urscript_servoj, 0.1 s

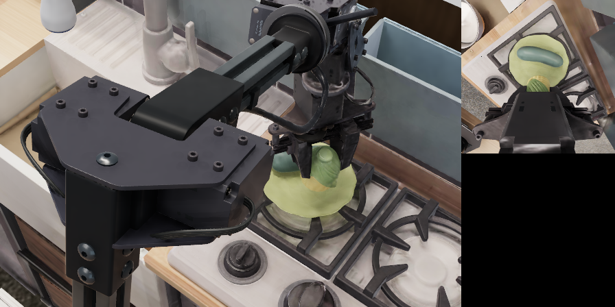R joints 11 18 4 -4 70 -45, 344 53 86, -7 -11 -99, 83 -55 0, 32. Camera -18 -122 594, 49 38 -79, 61 -79 0
servoj([0.1906, 0.3171, 0.0656, -0.0671, 1.2156, -0.7930])
rq_move(109)

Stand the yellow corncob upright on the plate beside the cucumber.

servoj([0.2738, 0.4448, -0.0607, -0.1999, 1.3675, -0.6787])
rq_move(162)
